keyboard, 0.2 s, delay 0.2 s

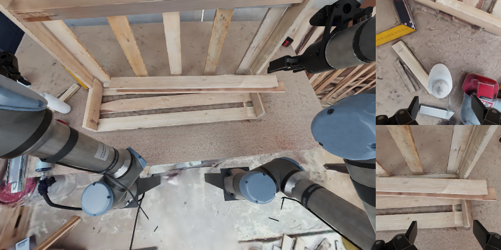R 325 343 326, -3 87 49, 100 0 6, 88. L -739 553 364, -1 100 0, 46 0 -89, 83. Camera 761, 3 94 34, 100 -3 0

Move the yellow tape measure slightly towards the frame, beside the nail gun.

L> d17 f8 s49 k1 e5 j2 z4
